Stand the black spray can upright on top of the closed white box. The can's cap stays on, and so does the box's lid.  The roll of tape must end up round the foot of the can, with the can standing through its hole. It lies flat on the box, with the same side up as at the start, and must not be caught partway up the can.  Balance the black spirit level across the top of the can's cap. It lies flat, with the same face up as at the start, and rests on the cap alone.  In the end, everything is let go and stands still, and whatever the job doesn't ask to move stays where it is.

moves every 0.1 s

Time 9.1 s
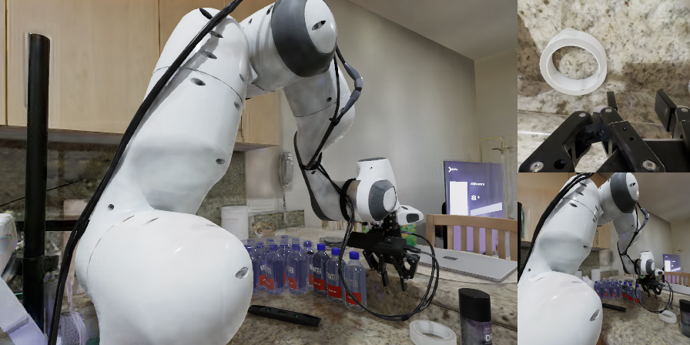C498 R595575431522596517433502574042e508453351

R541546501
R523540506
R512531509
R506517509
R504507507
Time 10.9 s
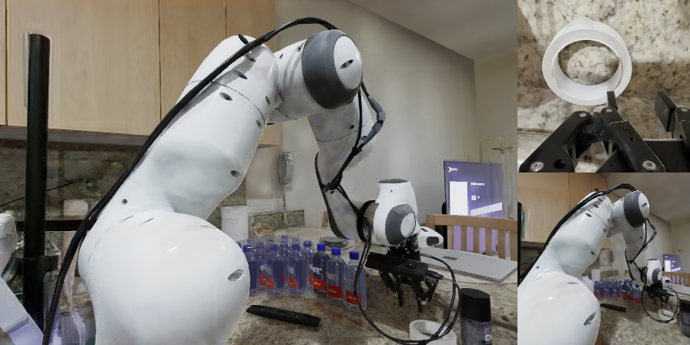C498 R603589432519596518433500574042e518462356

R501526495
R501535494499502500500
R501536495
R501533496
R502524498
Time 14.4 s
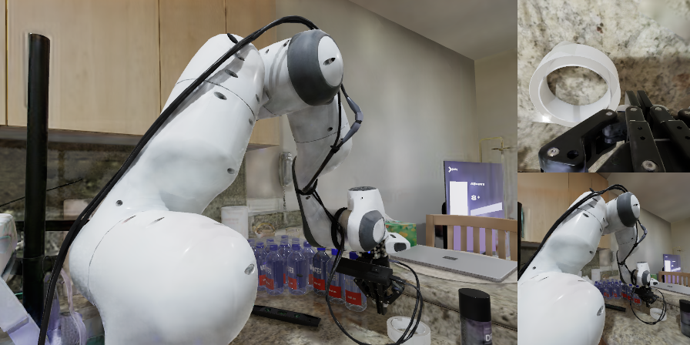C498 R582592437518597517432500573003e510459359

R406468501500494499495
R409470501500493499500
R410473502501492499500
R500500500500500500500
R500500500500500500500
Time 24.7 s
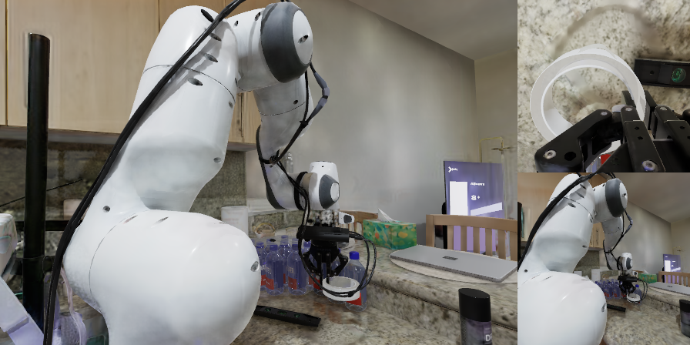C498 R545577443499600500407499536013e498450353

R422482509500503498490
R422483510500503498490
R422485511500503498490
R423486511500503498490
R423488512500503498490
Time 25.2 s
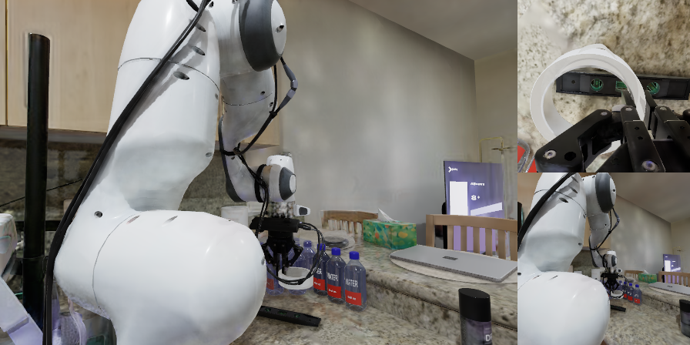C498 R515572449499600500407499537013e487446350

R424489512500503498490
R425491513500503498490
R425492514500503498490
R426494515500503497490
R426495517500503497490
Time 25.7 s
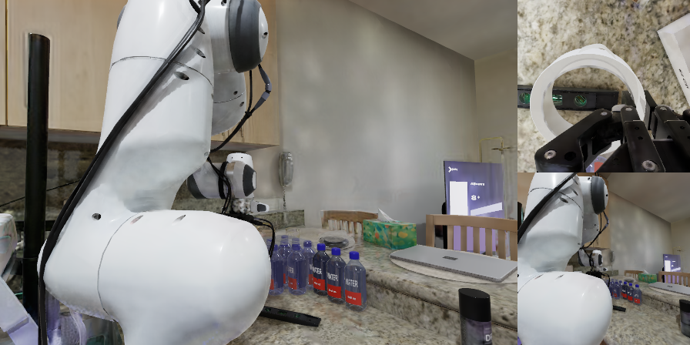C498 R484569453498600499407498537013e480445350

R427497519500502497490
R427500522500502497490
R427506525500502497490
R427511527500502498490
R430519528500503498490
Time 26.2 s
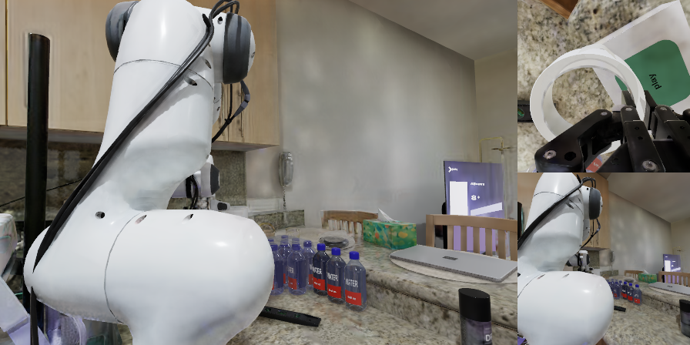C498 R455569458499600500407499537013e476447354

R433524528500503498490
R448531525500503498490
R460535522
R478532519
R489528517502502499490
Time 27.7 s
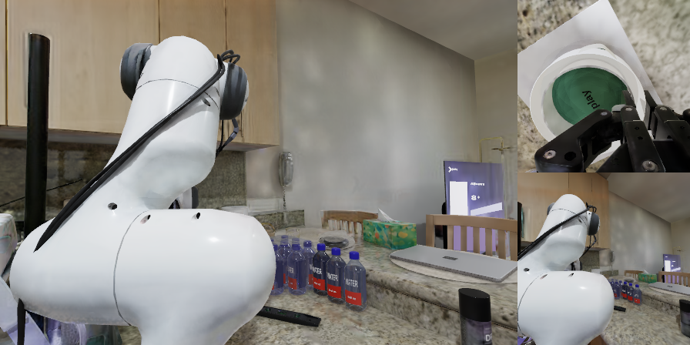C498 R436582465501600500408501539013e473456369

hold
R501498499
R501498499
R500499498
R500499498
R500499498
R500499498
R500499498
R500499498
R500499498
R500499498
R500499498
R500499498
R500499498
R500499498
R501500500
R502501502
R503502504
R504503506
R504506506
R504508506
R503511506
R502513506
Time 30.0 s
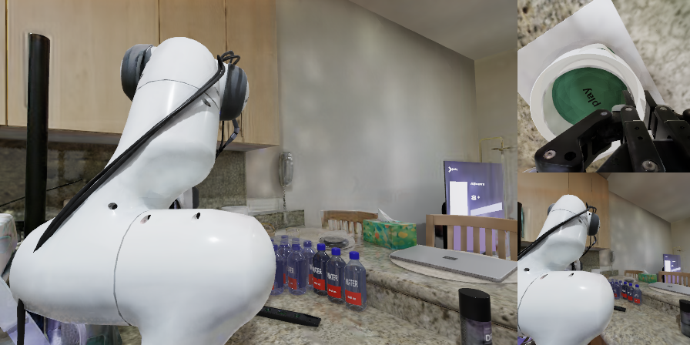C498 R437582466501600500408501539013e473456369

R502514506
R501514507
R501513508
R500511508
R500509508
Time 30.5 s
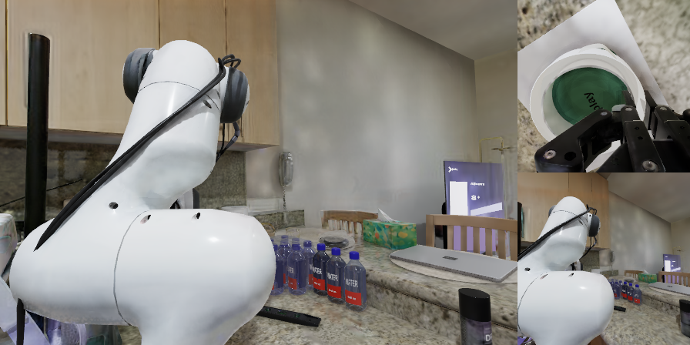C498 R437585465501600499408502539013e473457370

R500508508
R500507508
R500507508
R500506507
R499504506
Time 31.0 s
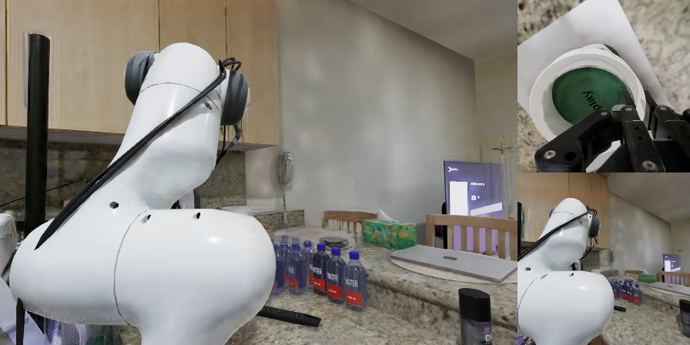C498 R438586466501600500408501539013e473458371

R499502504
R499502502
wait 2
R500502498
R500501498
R500501498
R500501498
R500501498
R500501498
R500501498
R500501498
R500501498
R500501498
R500501498
R500501498
R500501498
R500501498
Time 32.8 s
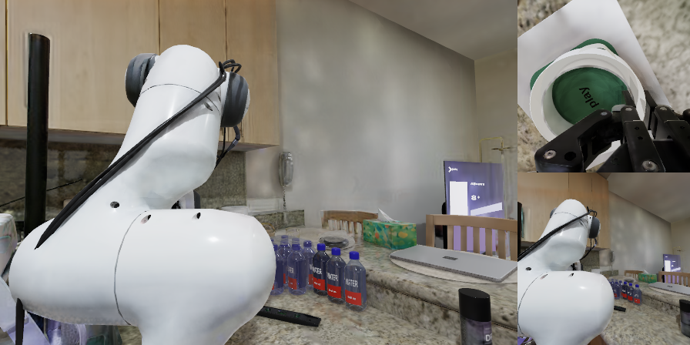C498 R437586468501600500408501539013e473459372

R500501499500500500540
R500501498500500500540
R500494499500500500540
R500483501501500500540
R508465499501500500540
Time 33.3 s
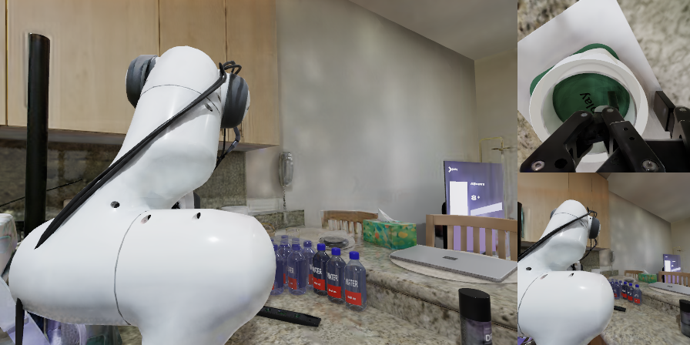C498 R437587467501600499408501539045e473458372

R516448495501500500540
R537438485501500501531
R555434475500499501523
R571440464500498501514
R578447457500498501505
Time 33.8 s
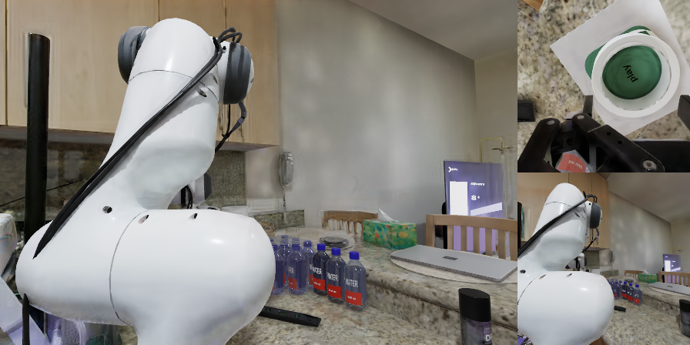C498 R453571464502600500409502541081e475450360

R579455453
R579460451
R578463452
R578465452
R577467454501497501500
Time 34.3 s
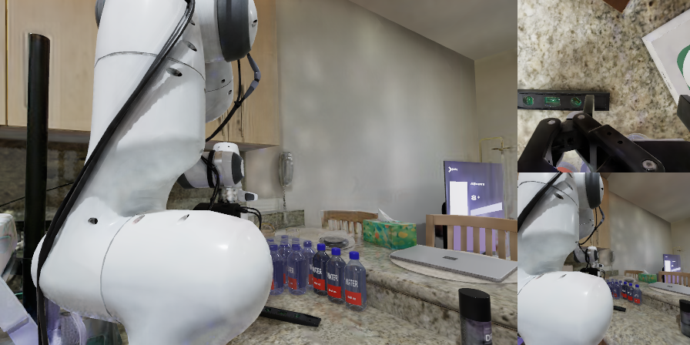C498 R483561450502600499409502541080e477443343

R576468454501497501500
R575470455501497502500
R574472457502498502500
R574473458502498502500
R574475459502497502500
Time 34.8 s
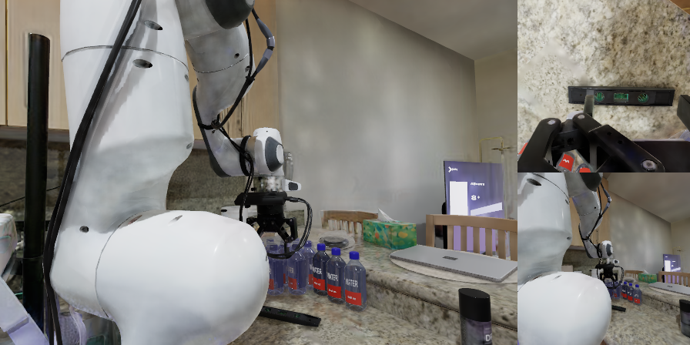C498 R514554435502600498409503541080e477440332

R573476459502497502500
R573477461502497502500
R573479461502497502500
R574479463502497501500
R576479465502497501500
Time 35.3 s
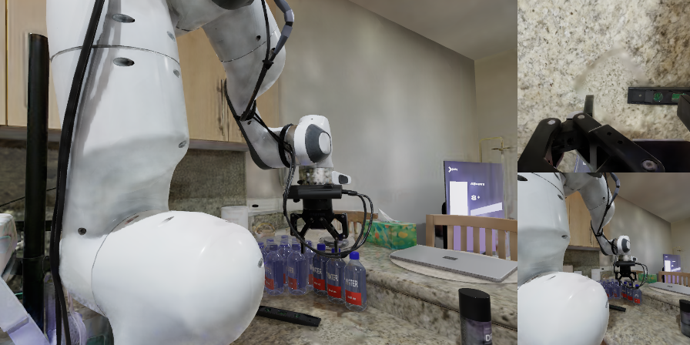C498 R544550420501600499409502542080e480440328

R578479466501497501500
R580482468501496501500
R582485469500496501500
R584489470500496501500
R585492471500496501500
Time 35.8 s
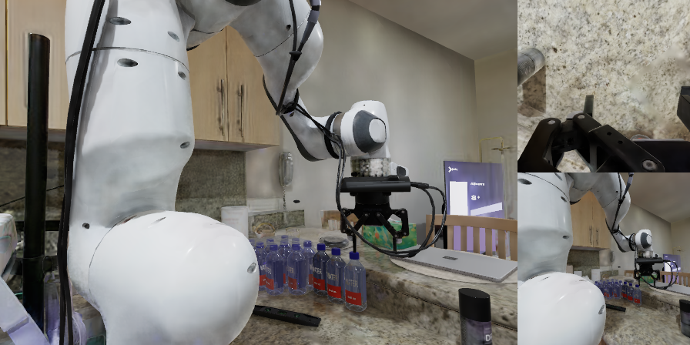C498 R573546405501600499409501542080e487441330

R586495471500496501500
R586497472501496501500
R582502475501497501500
R577506478502497502500
R562512485502497502500
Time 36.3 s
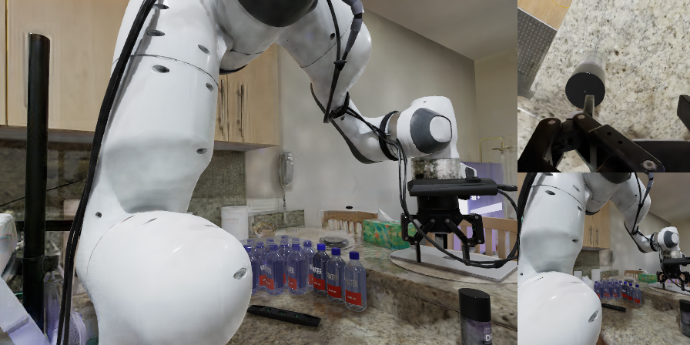C498 R601549392502600498409503542080e500445337

R550516491502496502500
R533514498503496502500
R522510504503497501500
R514502507504497500500
R510495508504497499500
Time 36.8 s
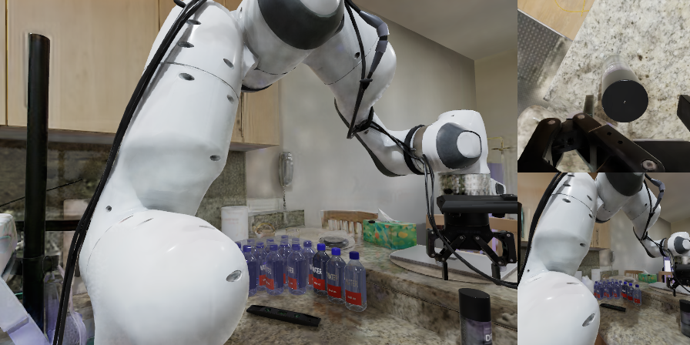C498 R610557388500600496409502541080e509450342

R508491508505497499500
R508490507505497499500
R507490507505497499500
R507490507505497499500
R506492505504498500500
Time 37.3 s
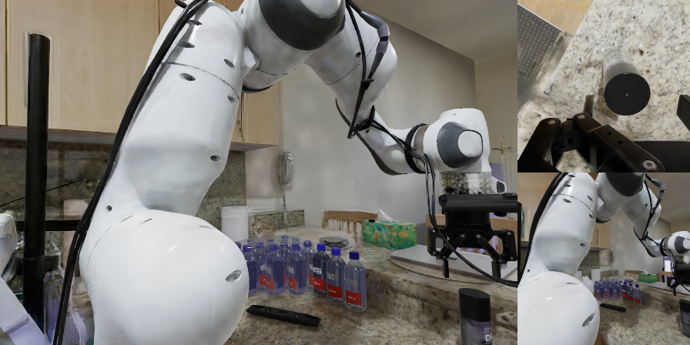C498 R612556390500600498408501540080e509450342

R504494503
R501497502
hold
R497501501
R497501500
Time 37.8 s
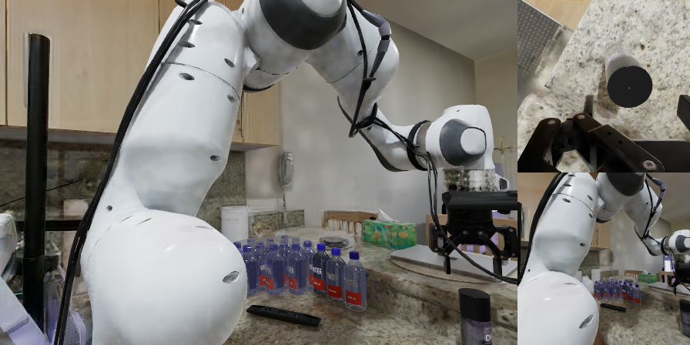C498 R613555391501600500408500539080e509450341

R498501499
R498501498
R499501498
R498501498
hold
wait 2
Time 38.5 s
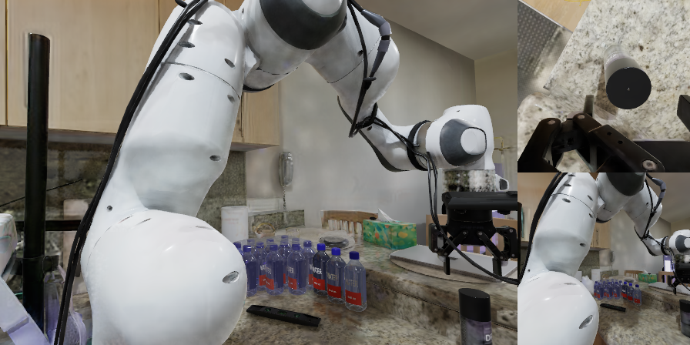C498 R612555390500600500408500539080e510450342

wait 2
R500508500
R501515499
R501529499
R502539500
R503540501
R504537502
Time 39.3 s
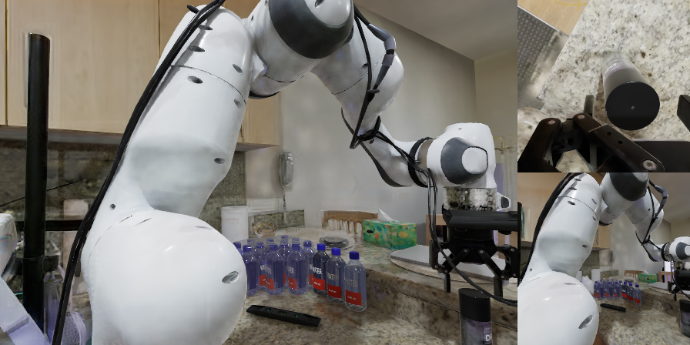C498 R612565390498600499408499539080e512452343

R504527502
R504517502
R503508502501499497500
R503503502502499497500
R503500501502499497500
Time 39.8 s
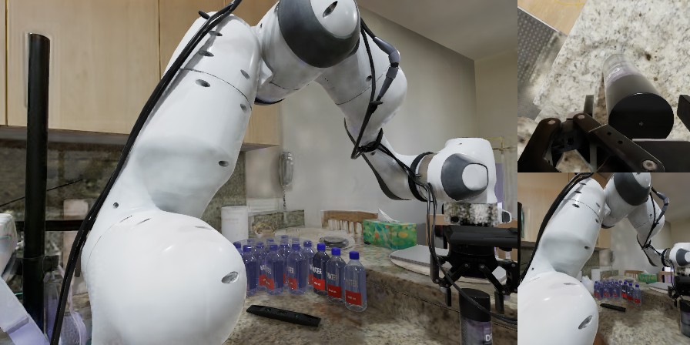C498 R612571390499600499408499540080e514454345

R502500501
hold
hold
hold
hold
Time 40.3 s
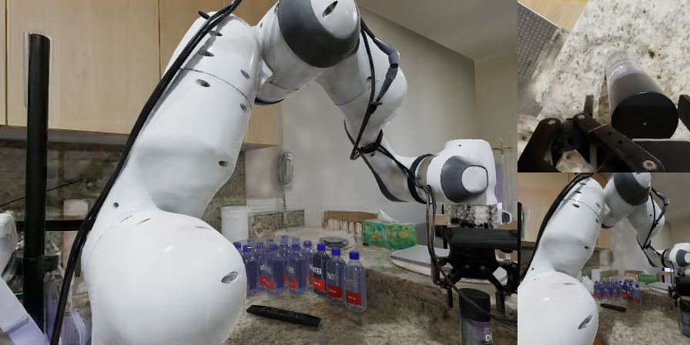C498 R613572390500600500408501539080e514454345

R499497500
R499497499
R499497499
R499498500
hold
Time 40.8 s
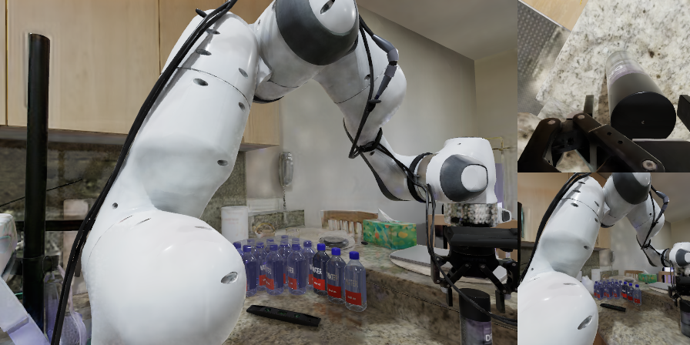C498 R613571390501600500408501539080e514454345

hold
hold
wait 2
R500501500499500501460
R500501500499500501460
R500501500499500501460
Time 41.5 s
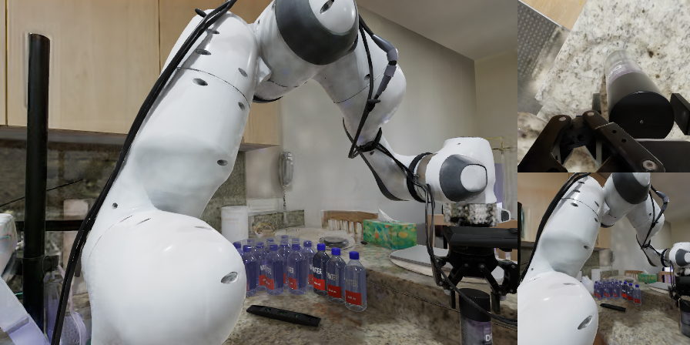C498 R612571390501600500408501539063e514453345

R500501500499500501460
R500501500499500501460
R500501500499500501460
R500501500499500501460
R501494500499500500460
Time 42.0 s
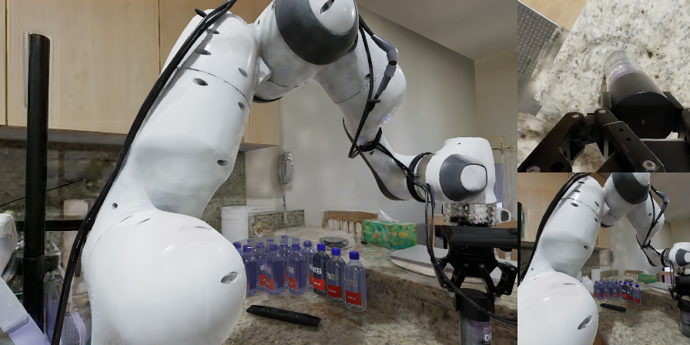C498 R612571390500600500408500539052e513453344

R501486500
R491470505
R481454510
R460445519
R442442525
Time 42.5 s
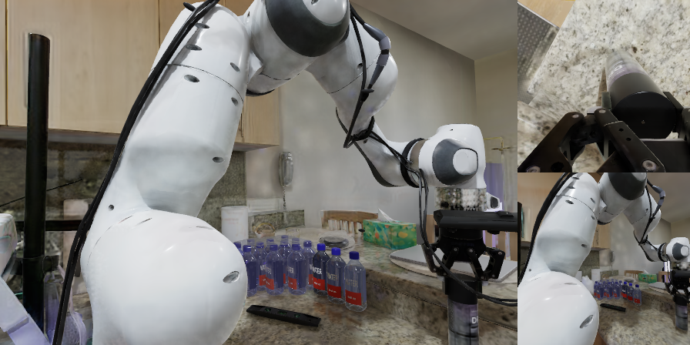C498 R607562394499600501407498538052e509450342

R427448528
R417456528
R414464526499502498490
R414469524499502498490
R416472523499502497490
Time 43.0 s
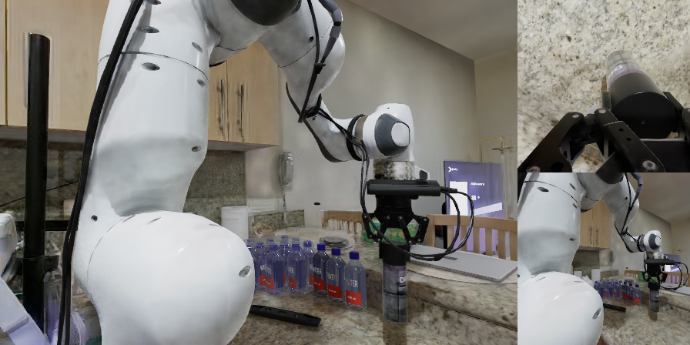C498 R578548409497600500407497537052e493443335

R418474523499502497490
R418476523500502496490
R419477524500502496490
R419479524500502496490
R420480525500503497490
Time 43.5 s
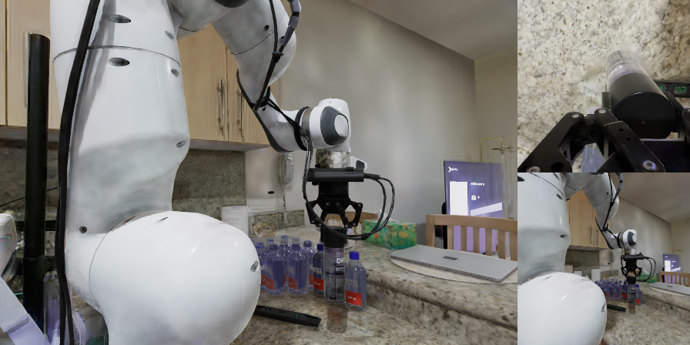C498 R547540421498600500407498536052e480440328

R420481526500503497490
R421482528500503497490
R421484529501503498490
R420485530501503498490
R420486531502503499490
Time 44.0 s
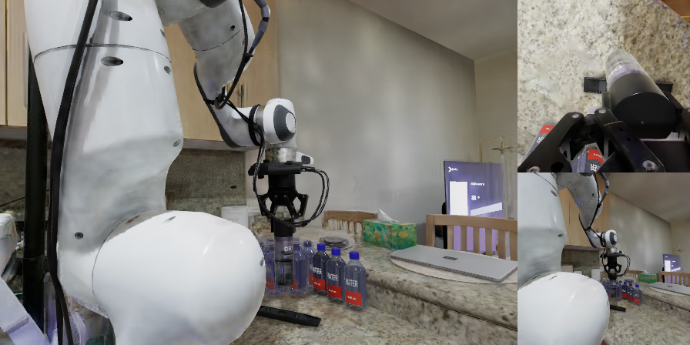C498 R516536433500600498407501536052e473439326

R420487533502503499490
R420487535502503500490
R421487537501503500490
R421490539501503501490
R421494542501503501490
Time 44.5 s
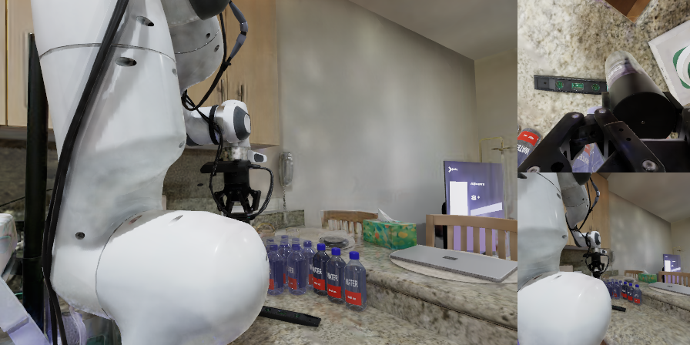C498 R485533445501600500407501536052e470440328

R421499544501503501490
R422502544500503501490
R428508543500503500490
R434513542500503499490
R449520537500503499490
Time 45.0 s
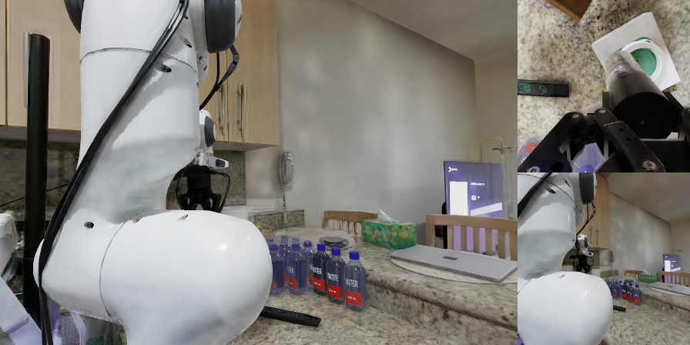C498 R455536456500600499407500537052e472442340

R461524532500503499490
R478523525501503499490
R490519521502503499490
R497510516503502499490
R500502513503502499490
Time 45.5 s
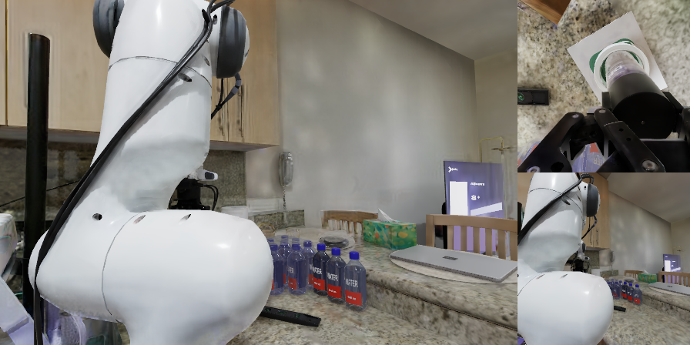C498 R447545461499600496407500537052e474445350

R500497512504502498490
R501495511504502498490
R501496510504502498490
R500497509504502498490
R500498507503502498490
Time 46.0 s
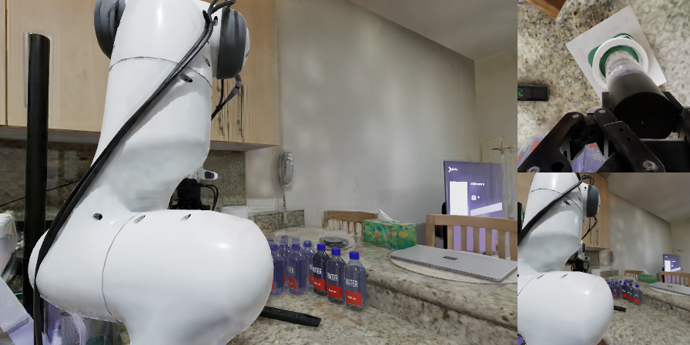C498 R447544463500600499408500538052e474445350

R500499505
R500499503
R501500502
hold
hold
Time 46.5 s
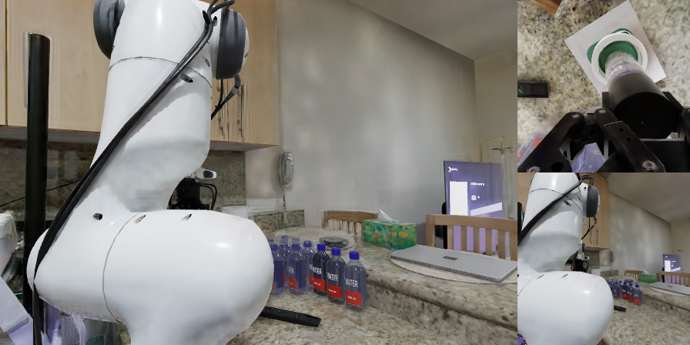C498 R447544464501600500408501539052e474445350

hold
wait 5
R500503499
R500506499
R501507499
R501509499
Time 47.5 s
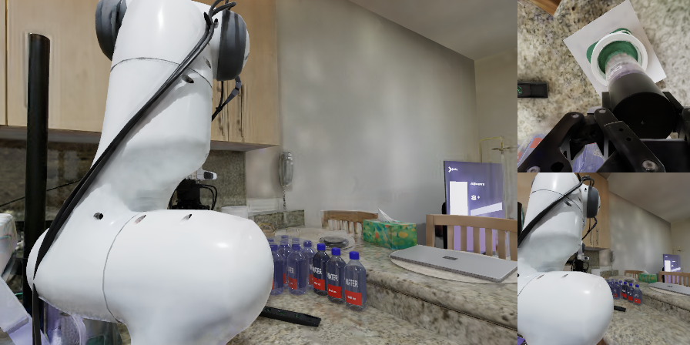C498 R447545464501600500408501539052e474445351

R501511499
R501510498
R501511497
R501512496
R501511496
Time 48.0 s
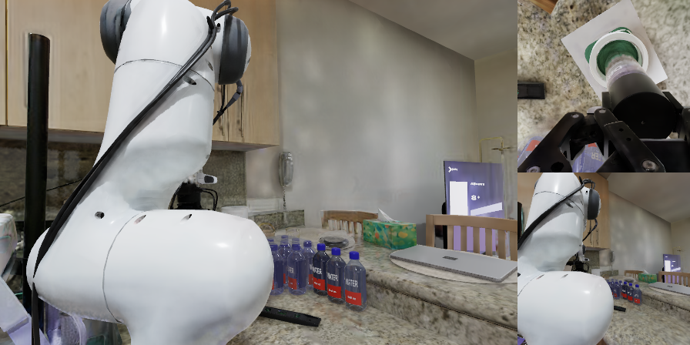C498 R447548465500600500408500539052e475446353

R501511496
R501511496
R501511495
R501511495
R502512495
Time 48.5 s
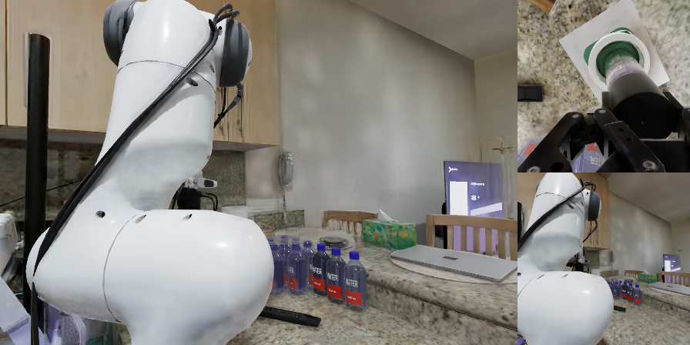C498 R447551465500600500408500539052e475447354

R502511495
R502510495
R501509495
R501508495
R501507495
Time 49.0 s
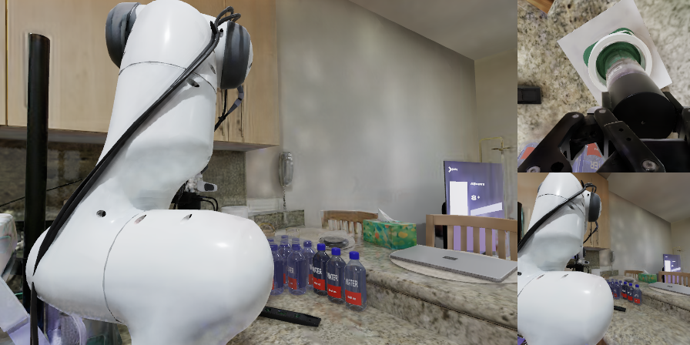C498 R447554465500600500408500539052e475447355

R502505495
R502503496
R502502496
R502502496
R502502496
R502502495
R502502495
R502502495
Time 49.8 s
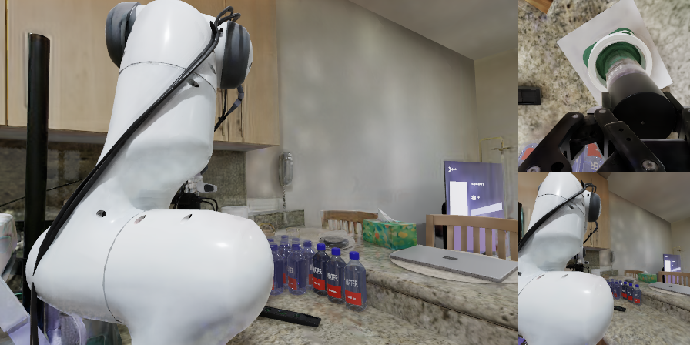C498 R447554465500600500408500539052e475447355

R502502496
R502502496
R502502497
R502502497
R502502497
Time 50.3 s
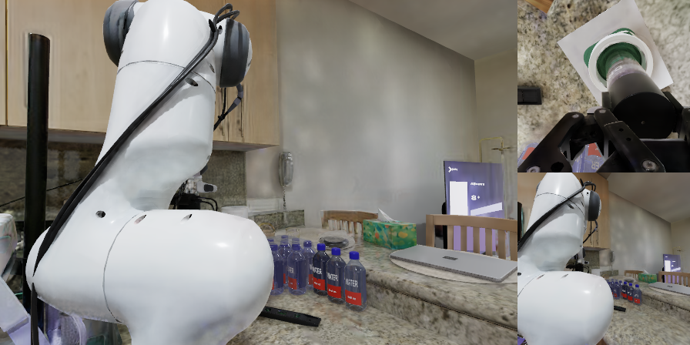C498 R447554464501600501408500539052e475447354

R501502498
R501502498
R501502498499500500521
R501502498499500500521
R501495498499500500521
R499485500499499500514
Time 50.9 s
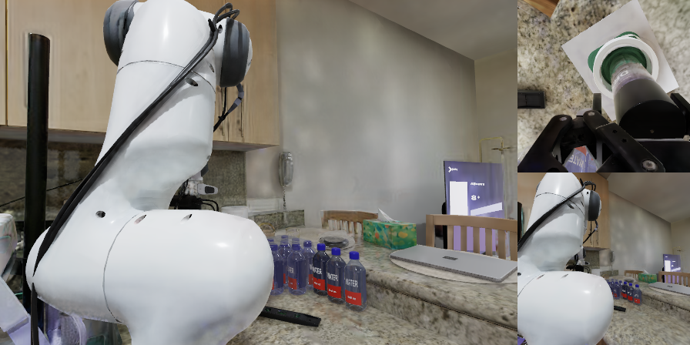C498 R448556463501600500408501540070e475446353

R498462503500497501505
R499443504500496501500
R513435503501489501500
R527436501500483503500
R550455497500473503500
